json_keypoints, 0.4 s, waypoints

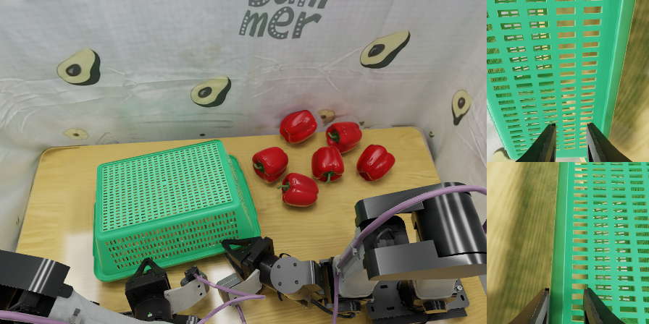R 124 40 61, 60 73 -32, 39 9 92, 23. L 92 190 98, 85 19 -49, -49 -6 -87, 21. Camera -103 38 773, 51 -6 -86, -12 -99 0
{"right": {"points": [52.2, -48.1, 100.0, 115.9, 37.6, 41.2, 132.7, 41.4, 80.7]}, "left": {"points": [-9.5, 168.1, 157.5, 82.2, 189.2, 80.3, 102.5, 191.5, 116.0]}}

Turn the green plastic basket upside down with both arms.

{"right": {"points": [52.7, -46.4, 105.7, 117.5, 40.4, 50.1, 133.3, 43.3, 88.8]}, "left": {"points": [-8.3, 167.7, 156.9, 83.7, 188.8, 80.1, 103.5, 191.2, 115.2]}}
